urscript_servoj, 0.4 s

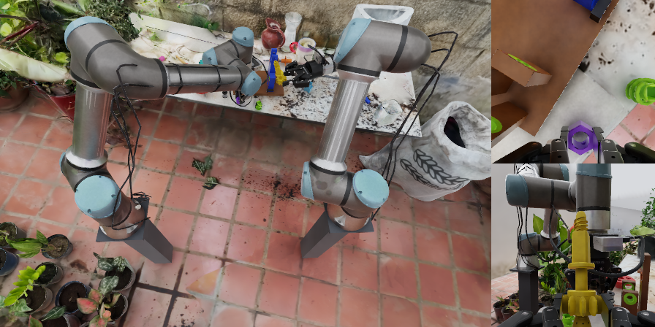R joints 73 -52 88 -43 -35 7, 524 -203 123, -31 95 -8, 95 31 0, 45. L joints 37 -59 88 -118 -88 -173, 506 -26 34, 0 4 -100, -87 -50 -2, 30. Camera -341 3 944, 49 -4 -87, -4 -100 2
servoj([1.2766, -0.9146, 1.5281, -0.7585, -0.6172, 0.1196]) # right
rq_move(125) # right
servoj([0.6454, -1.0291, 1.5432, -2.0574, -1.5428, -3.0176]) # left
rq_move(168) # left

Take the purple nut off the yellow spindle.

rq_move(240) # right
servoj([0.6461, -1.0193, 1.5497, -2.0687, -1.5430, -3.0169]) # left
rq_move(255) # left
